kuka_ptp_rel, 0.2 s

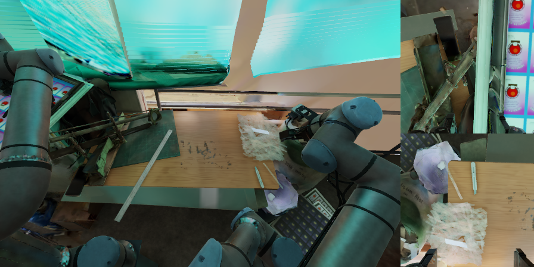R joints 45 -127 111 -94 -71 -42, 369 -385 419, 47 0 -88, -1 100 -1, 87. L joints 107 -84 69 -87 -85 33, 503 649 459, 18 15 -97, 23 96 19, 53. Camera -79 -6 959, 65 -1 -76, 1 -100 2

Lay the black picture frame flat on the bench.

L: PTP_REL {A1 0.46, A2 0.95, A3 1.15, A4 -1.72, A5 0.35, A6 0.52}
L: GRIP(52.1)
